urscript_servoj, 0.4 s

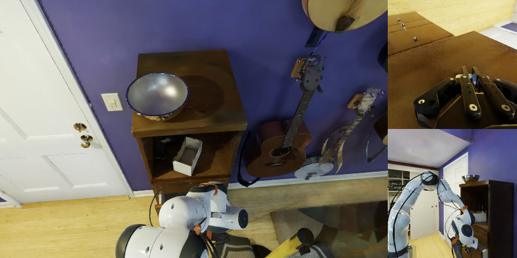R joints 16 27 -37 -136 85 125 -85, 492 -68 24, 35 56 -76, -5 82 58, 12. Camera 94 -65 1204, 61 -2 -79, -3 -100 0
servoj([0.2752, 0.4667, -0.6437, -2.3697, 1.4768, 2.1889, -1.4821])
rq_move(219)

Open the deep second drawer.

servoj([0.2748, 0.3362, -0.7177, -2.5529, 1.3531, 2.2137, -1.5315])
rq_move(255)
